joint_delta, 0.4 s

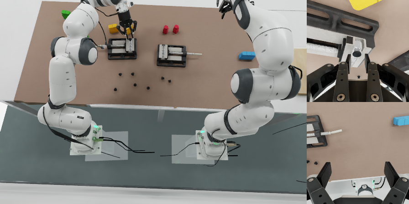R joints 0 -2 -1 -92 -1 86 7, 527 -405 353, -8 -1 -100, -12 -99 2, 88. L joints -12 47 -13 -61 -11 82 -40, 591 150 84, -52 -20 -83, 37 -93 0, 30. Camera -206 -27 1177, 31 0 -95, 4 -100 1

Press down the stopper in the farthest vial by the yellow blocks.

L502494498493495496501499
